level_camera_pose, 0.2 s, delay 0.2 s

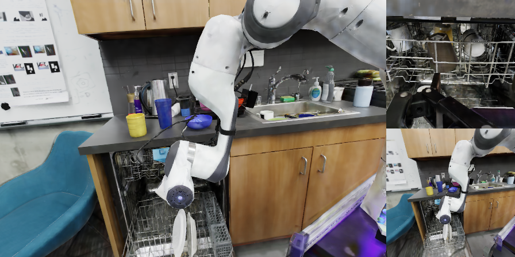R -100 397 718, -13 25 96, 99 0 13, 88. Camera 306, -2 32 95, 100 7 0
R475599429487525596599500513088

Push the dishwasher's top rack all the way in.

R478597429490525596599500511088
